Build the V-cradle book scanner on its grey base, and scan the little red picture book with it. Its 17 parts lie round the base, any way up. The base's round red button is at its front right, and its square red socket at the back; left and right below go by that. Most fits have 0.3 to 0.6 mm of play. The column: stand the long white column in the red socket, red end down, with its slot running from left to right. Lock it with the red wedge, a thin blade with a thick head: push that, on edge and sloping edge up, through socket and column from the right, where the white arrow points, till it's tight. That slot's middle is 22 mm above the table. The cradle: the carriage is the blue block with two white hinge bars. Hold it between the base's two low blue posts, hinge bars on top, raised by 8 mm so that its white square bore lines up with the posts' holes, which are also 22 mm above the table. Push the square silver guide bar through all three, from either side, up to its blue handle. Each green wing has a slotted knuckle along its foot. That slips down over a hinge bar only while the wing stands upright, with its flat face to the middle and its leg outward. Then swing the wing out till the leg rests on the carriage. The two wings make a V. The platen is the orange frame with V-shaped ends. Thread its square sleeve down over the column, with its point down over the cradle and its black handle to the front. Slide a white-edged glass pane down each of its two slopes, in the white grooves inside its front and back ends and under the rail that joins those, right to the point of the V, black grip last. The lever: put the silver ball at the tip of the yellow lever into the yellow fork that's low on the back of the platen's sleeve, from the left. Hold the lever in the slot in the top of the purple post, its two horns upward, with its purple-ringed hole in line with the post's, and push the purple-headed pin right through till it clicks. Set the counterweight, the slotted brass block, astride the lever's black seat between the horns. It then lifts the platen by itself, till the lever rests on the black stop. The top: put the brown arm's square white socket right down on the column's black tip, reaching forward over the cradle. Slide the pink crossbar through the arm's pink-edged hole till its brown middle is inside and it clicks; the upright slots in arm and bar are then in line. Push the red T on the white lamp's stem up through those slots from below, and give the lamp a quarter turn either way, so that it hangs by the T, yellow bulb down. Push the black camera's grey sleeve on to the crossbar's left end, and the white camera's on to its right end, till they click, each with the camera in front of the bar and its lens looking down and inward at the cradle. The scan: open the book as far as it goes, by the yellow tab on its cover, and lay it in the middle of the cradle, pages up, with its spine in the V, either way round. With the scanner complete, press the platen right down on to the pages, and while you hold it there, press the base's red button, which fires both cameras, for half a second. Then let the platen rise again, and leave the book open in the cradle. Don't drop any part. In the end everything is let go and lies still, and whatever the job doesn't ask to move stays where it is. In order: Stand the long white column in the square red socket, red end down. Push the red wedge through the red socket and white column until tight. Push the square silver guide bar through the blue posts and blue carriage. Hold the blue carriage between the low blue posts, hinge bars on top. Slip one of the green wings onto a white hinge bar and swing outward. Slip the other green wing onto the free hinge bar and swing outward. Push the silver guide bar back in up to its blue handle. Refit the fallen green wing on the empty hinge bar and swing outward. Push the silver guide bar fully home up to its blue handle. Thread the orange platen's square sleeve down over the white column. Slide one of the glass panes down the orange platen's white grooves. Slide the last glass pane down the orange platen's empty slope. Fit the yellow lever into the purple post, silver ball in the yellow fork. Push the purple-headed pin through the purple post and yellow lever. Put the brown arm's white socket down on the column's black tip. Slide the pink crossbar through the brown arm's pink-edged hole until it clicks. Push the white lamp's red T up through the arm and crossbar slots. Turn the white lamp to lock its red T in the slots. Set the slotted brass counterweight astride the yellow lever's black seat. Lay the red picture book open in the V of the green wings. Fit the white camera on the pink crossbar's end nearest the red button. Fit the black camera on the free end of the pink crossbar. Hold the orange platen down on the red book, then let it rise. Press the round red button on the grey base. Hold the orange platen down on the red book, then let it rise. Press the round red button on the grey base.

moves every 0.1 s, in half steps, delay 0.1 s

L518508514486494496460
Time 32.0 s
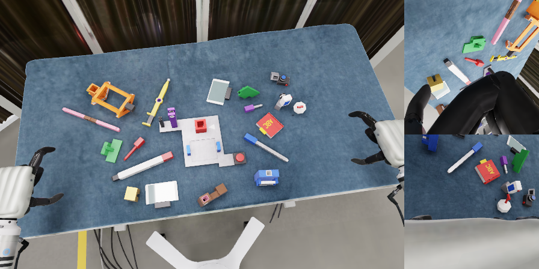C568 R601656309439575527490460591105e628581238 L414654287554570546494449586103e391586209

L535518527473488490460
L546528532473488488460
L547540528475486493472
L546536522477488491490
L548536516479490491500
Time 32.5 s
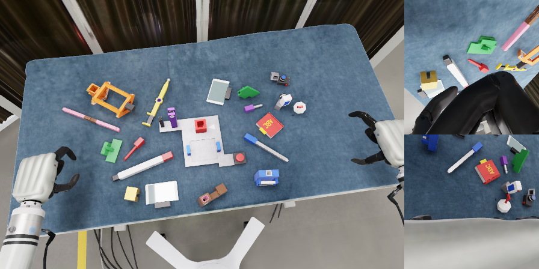C568 R601656309439575527490460591105e628581238 L424661293554576536483468593034e391586215

L549544512480488495500
L557546509481486493500
L556540505480484497500
L552534501480486499500
L549528498484488498500
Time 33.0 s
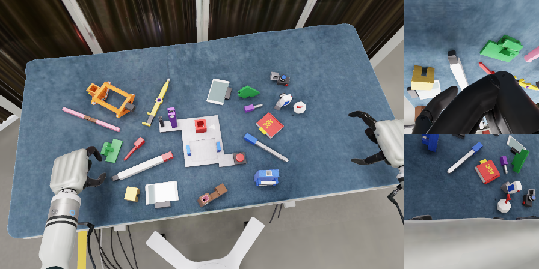C568 R601656309439575527490460591105e628581238 L436672295551582527472486595034e396597225

L533520498488490500500
L526518499490492501500
L522516501492492501500
L520514501494494501500
L514512502496494501500
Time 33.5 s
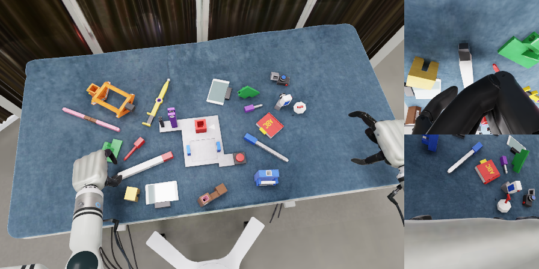C568 R601656309439575527490460591105e628581238 L444677295548585522465496593034e403606232

L510510501496494501500
L512510500496496501500
L512510500496496501500
L510510499496496501500
L508506501
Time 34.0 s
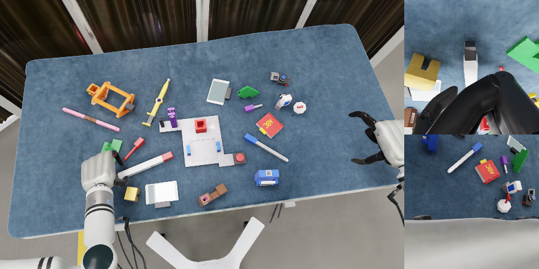C568 R601656309439575527490460591105e628581238 L447680294546586521461498592034e408610234

L504502502
hold
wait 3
L506514503
L514524504498502502500
L520524503
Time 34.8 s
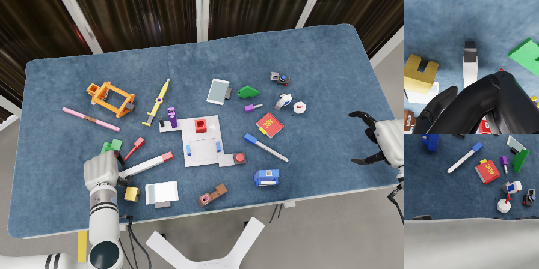C568 R601656309439575527490460591105e628581238 L448682295545587521460499592034e410612235

L514516502
L510514501
L508514503
L510514501
L510510501
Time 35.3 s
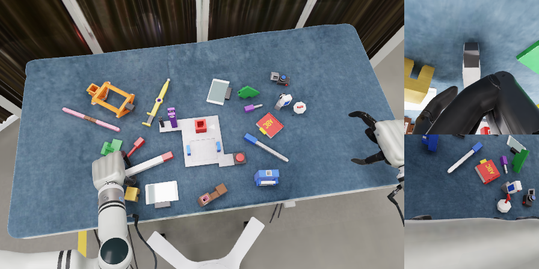C568 R601656309439575527490460591105e628581238 L451686296545587519461500592034e413615236

L510510501
L508510503
L504508502
L502504502502498500500
hold
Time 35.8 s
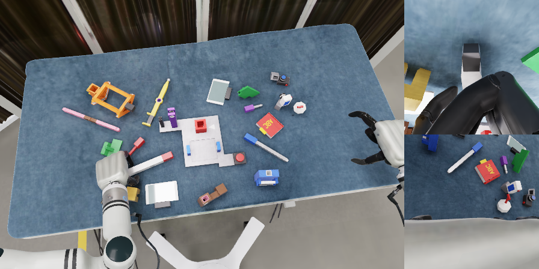C568 R601656309439575527490460591105e628581238 L452688297545587520461500592034e415616236

hold
hold
hold
L500500500500500500468
L500500500500500500468
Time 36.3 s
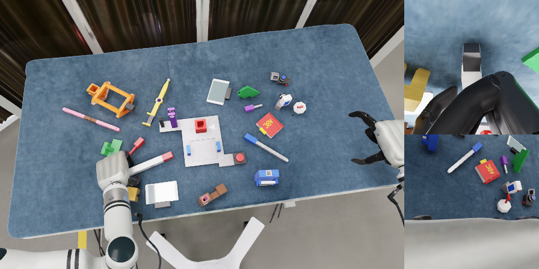C568 R601656309439575527490460591105e628581238 L452689297545587520460499592025e415616236

L500500500500500500489
L500500500500500500489
L500500500500500500489
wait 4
L500476500500502500490
L500452502500504502490
L516434520503514510490
L534428533504524517490
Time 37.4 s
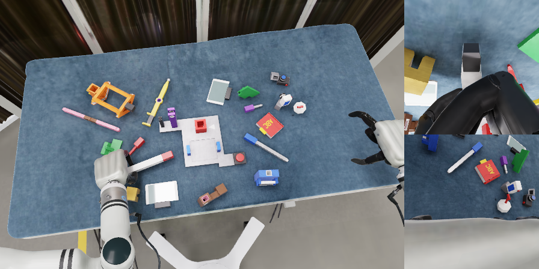C568 R601656309439575527490460591105e628581238 L453682297543588518464499593017e414614239

L552428547506530517490
L553432555508530517490
L553438555508530517490
L552444551508532517490
L548450547508532517490
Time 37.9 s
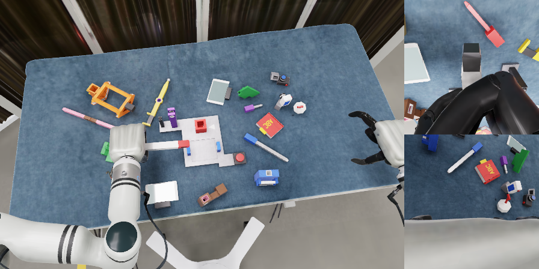C568 R601656309439575527490460591105e628581238 L465666309532594513491490599017e418605252

L543454544508532517490
L537460541508532519490
L533462541508532519490
L532464536510532517490
L528464534510532517490
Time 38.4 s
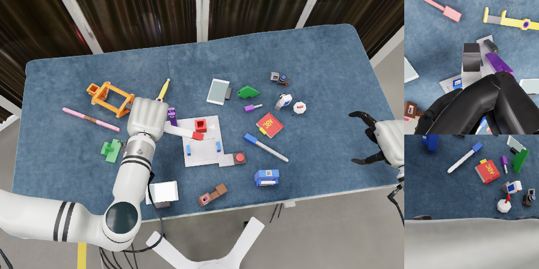C568 R601656309439575527490460591105e628581238 L475655319519597512523484596017e420592260

L524470529510532519490
L525470527512530518490
L523474525512532518490
L523474523512532518490
L521476521514530518490
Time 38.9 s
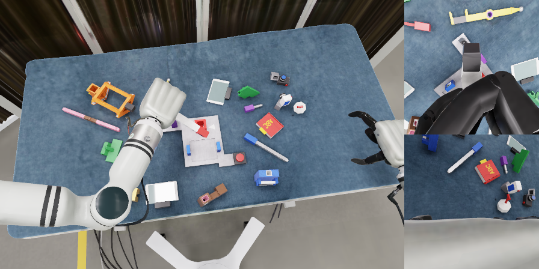C568 R601656309439575527490460591105e628581238 L482649326508598516549482585017e419582263

L522478519516532518490
L520480519516532518490
L520480517518530518490
L521482513518528518490
L521486511518528516490
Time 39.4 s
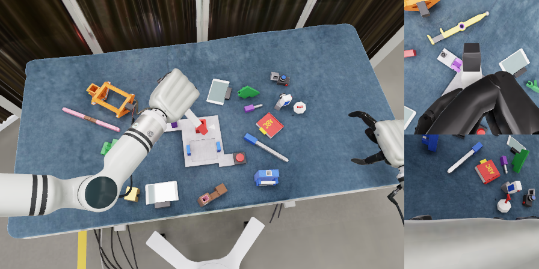C568 R601656309439575527490460591105e628581238 L487643331499596529573481565017e418575263

L521488511522528517490
L519490509524526517490
L520494503524524517490
L522498501524524517490
L523502497526522517490
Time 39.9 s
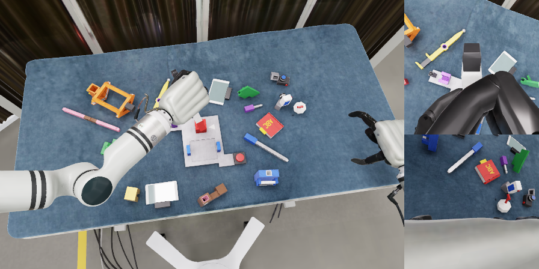C568 R601656309439575527490460591105e628581238 L492640333493587548589483542017e417576262

L523502497528520516490
L523506493528518516490
L523508493530516516490
L524514489530514516490
L522516489532512516490
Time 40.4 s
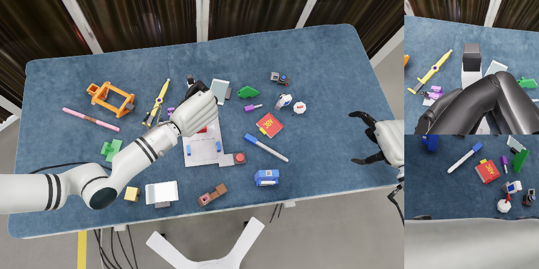C568 R601656309439575527490460591105e628581238 L499641332491568572597491521017e420583263

L517520490528510514490
L511518491523508513490
L509514493519506511490
L504508497509504505490
L502508498
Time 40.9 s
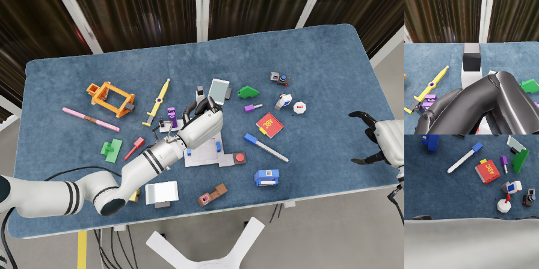C568 R601656309439575527490460591105e628581238 L502645331490550586599499512017e424592263

L500510502
L500514500
L502514498
L500508500
L500502500
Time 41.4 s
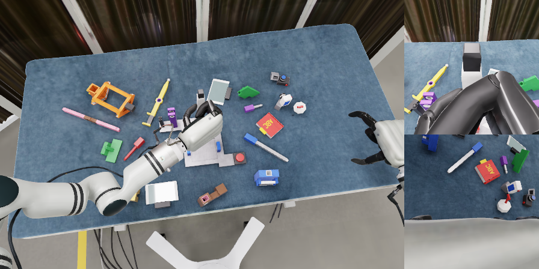C568 R601656309439575527490460591105e628581238 L502648330490550586599500512017e425594263

hold
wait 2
L500502500502500498490
L498504502
L498510500
L500512502
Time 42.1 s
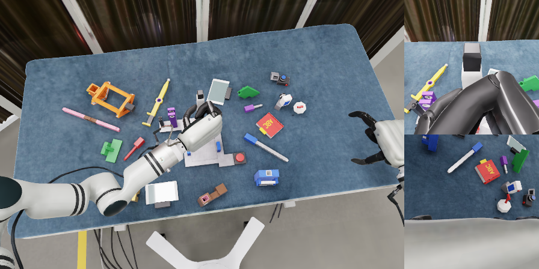C568 R601656309439575527490460591105e628581238 L502649331490549587599499512017e425595262

L500512500
L500510498
L498514500
L498518500
L498524498
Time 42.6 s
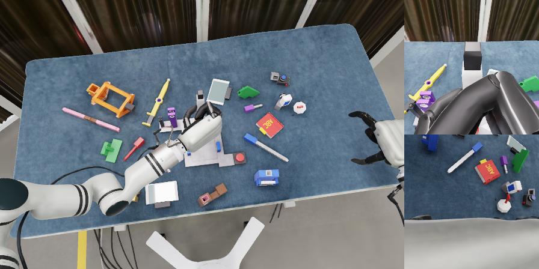C568 R601656309439575527490460591105e628581238 L502651331491548587599499512017e426597262

L500518498
L500516498
L500516498
L500514498
L500514498
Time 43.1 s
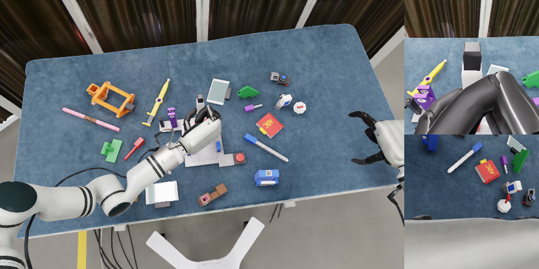C568 R601656309439575527490460591105e628581238 L502655331490549587599499512017e428600261

L500516500
L500514500
L500510498
L500508498
L500504500
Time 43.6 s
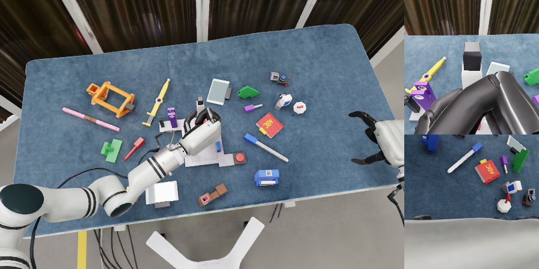C568 R601656309439575527490460591105e628581238 L502658331490549587599499512017e429602261

L500504500
hold
hold
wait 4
L500502498500500500523
L500502498500500500523
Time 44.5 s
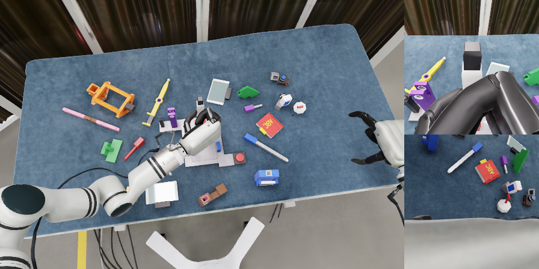C568 R601656309439575527490460591105e628581238 L502658331490548587599499512017e429603261

L500502498500500500512
L498500502500498500505
hold
hold
hold
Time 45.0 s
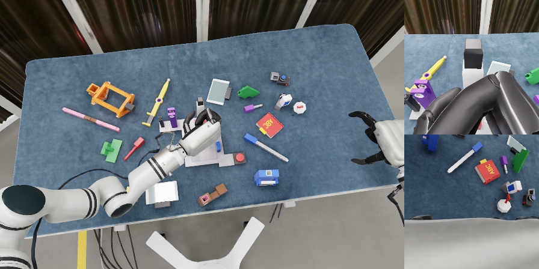C568 R601656309439575527490460591105e628581238 L501659331490549587599499512027e429603260

L501490490
L501482480
L499484478
L496488483
L500492486
L500492488
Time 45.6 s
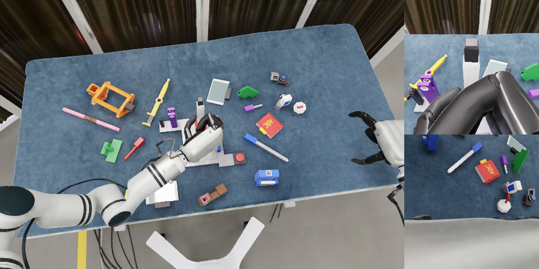C568 R601656309439575527490460591105e628581238 L502655325490549587599499512027e426601260

L500494488
L499494490
L499494490
L499494492
L498498498
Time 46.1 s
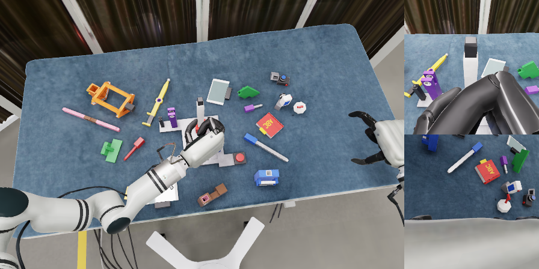C568 R601656309439575527490460591105e628581238 L503654322490549587599499512027e424601259

hold
hold
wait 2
R472494494498494500460 L477492491493494489500
R447488489498486502460 L458484478487486476500
R431488487498486504460 L446482479487484474500
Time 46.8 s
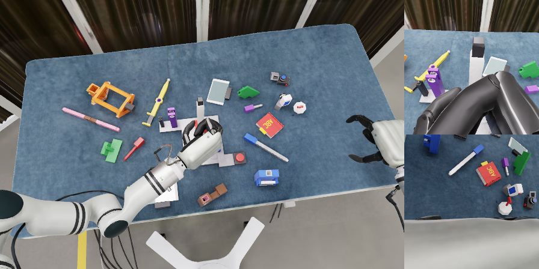C568 R597655309439575524487460591073e628581238 L500652320490552585599494515027e422601257

R431494487498490500468 L444488481489488478500
R427496486498488502486 L442488482490488483500
R425498488498488504500 L442490480490488483500
R425500488498488504500 L442492480490490481500
R423500488499488504500 L440494480490490483500
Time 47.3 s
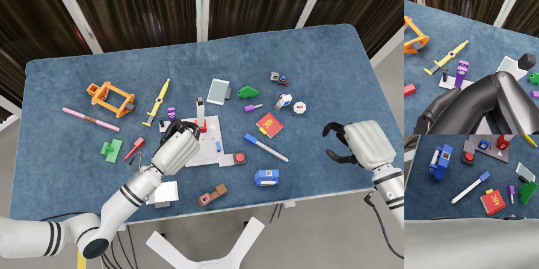C568 R579654306437575517478461589032e627581241 L486649316492563577593477528027e413600250

R453500492500494502500 L463496487495492491500
R450502494498494504500 L463498487495492489500
R438502494500490502500 L454498482490490483500
R420500492500486502500 L442496480490488483500
R450500494500492502500 L465496487495494489500
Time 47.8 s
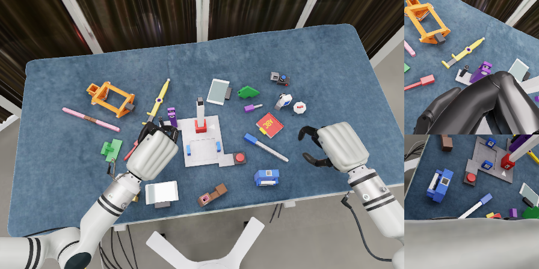C568 R564655303435575511470462587032e626585244 L473648312495570572586467539027e406599244

R450502496499492504500 L465498487495494489500
R438504496500490500500 L456498484492490483500
R422502494498486502500 L442498482492488483500
R448500495498490504500 L465498487495494489500
R450502498500490502500 L467498488495492491500
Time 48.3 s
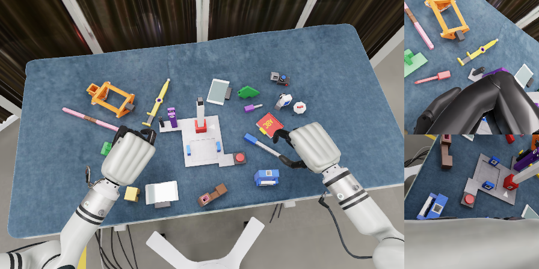C568 R550655302434575505463462585032e623590249 L462648308499574567578459548027e401597238

R438506498500490500500 L460498483492490485500
R422504496500486500500 L448500481490488481500
R448500497500490502500 L467500488493492489500
R450502498500490502500 L469498490495494489500
R437508500500488500500 L459500487492490483500
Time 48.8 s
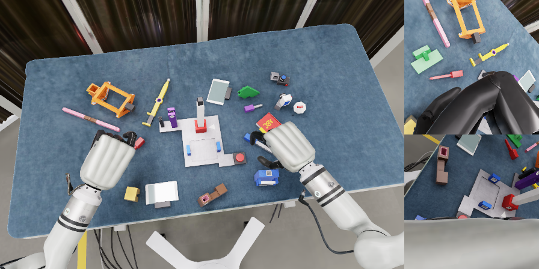C568 R536656302434576499455462581032e619595254 L452648305503578562568453556027e398595232

R422506498500486500500 L447500485492488485500
R450502500500492500500 L469500488493492491500
R450502500498490500500 L469500490493492489500
R439508502498488498500 L461500487492490483500
R423506502500486500500 L447500487492488485500
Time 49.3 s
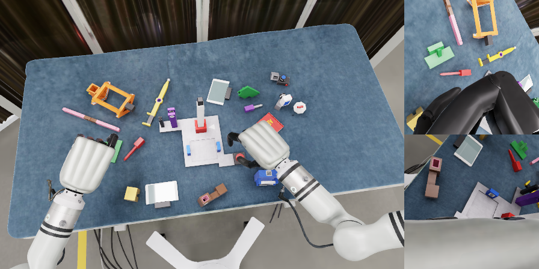C568 R522658302436577493447463577032e613600261 L443647302510582557556448565027e395592228

R449504501500492500500 L467500492493492489500
R449504501500490498500 L469498492493492489500
R439510506499488496500 L463498489490490483500
R425510504498486498500 L451500488490488485500
R451504502500492498500 L471500492495494491500
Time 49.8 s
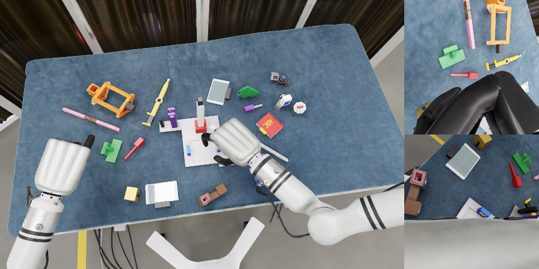C568 R507661303439578486439465571032e603603268 L432647300517584552542447573027e393587224

R451506504498492498500 L471500494493492489500
R438510508497492496500 L463498491490490485500
R424510508499488496500 L453498492490488485500
R449506503498492498500 L472498494493492491500
R453508506499494496500 L474498497493492491500
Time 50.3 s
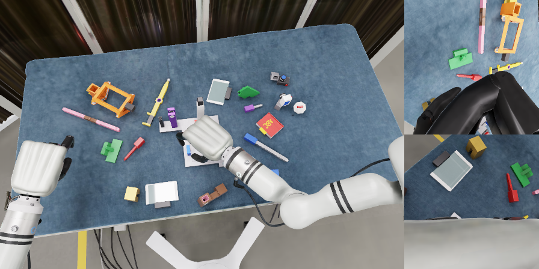C568 R493663305443580480433469567032e592604275 L423647298523585547529448580027e391582221

R440514512497492494500 L468496496492492483500
R426512513497490494500 L456496494490488483500
R453506508499494496500 L472498496493492491500
R453508508497494496500 L476498499493494491500
R443518517495496491500 L474498499490492485500
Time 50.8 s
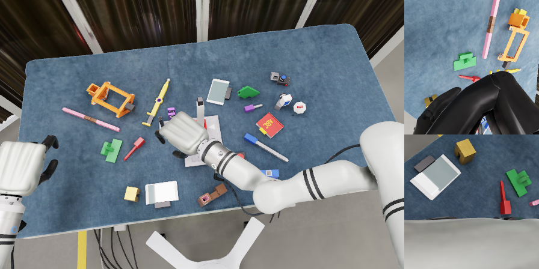C568 R480666308449582475428474564032e580603280 L416647297530585543516451586027e390576220

R429516519495494489500 L464494499488488484500
R453510508497494494500 L480496501493492491500
R456512512497496494500 L486496502493492491500
R451522520493498489500 L490498501492492485500
R445516519493498489500 L484498502492492487500
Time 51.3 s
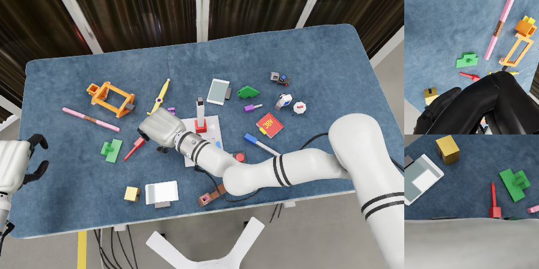C568 R467671312456585469424484563032e566601283 L410646296538584539503457590027e390570219

R456512514495498491500 L490500501493494489500
R475506509 L496498501497496496500
R481510506497498496500
R483516508495500493500
R483514508495500493500
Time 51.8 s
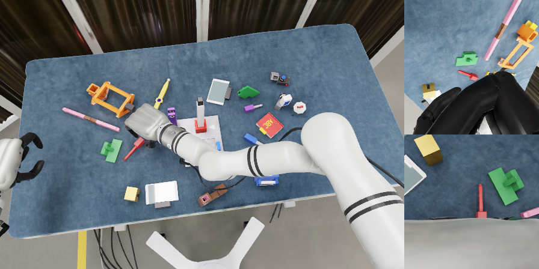C568 R459674316462586465423492563032e554598283 L408646297541583537497461592027e390567219

R485512504495500493500
R487512504497500494500
R489510505499498496500
R490510503497498496500
R490512503497500496500
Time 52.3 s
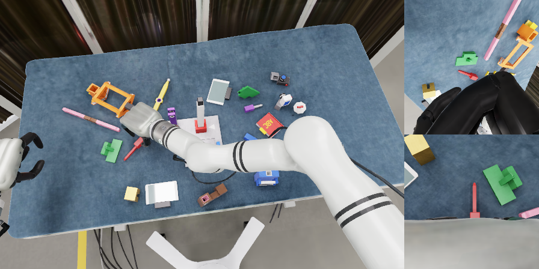C568 R456677318466586462423498563032e547596282 L408646297541583537497461592027e390567219

R492508503
R496504499
hold
hold
hold
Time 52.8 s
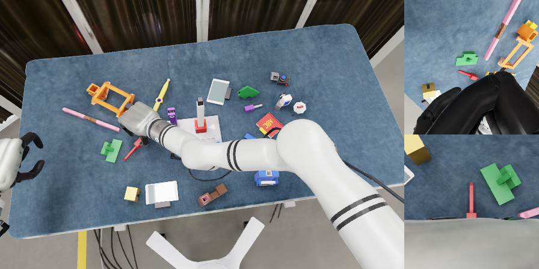C568 R455678319468586461423499563032e545596281 L408646297541583537497461592028e390567219

hold
R500518498
R500530500498500500500
R500532498
R502526500
R502520498
R502518498
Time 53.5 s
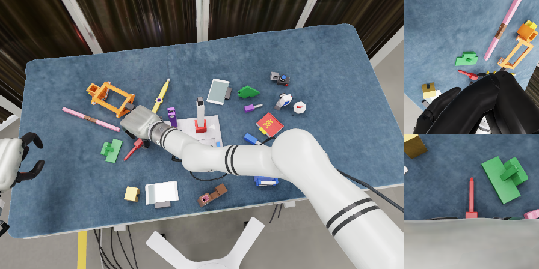C568 R455684318468586461422500563032e544601279 L408646297541583537497461592028e390567219

R500514500
R500514500
R500512500
R500510498
R500508498
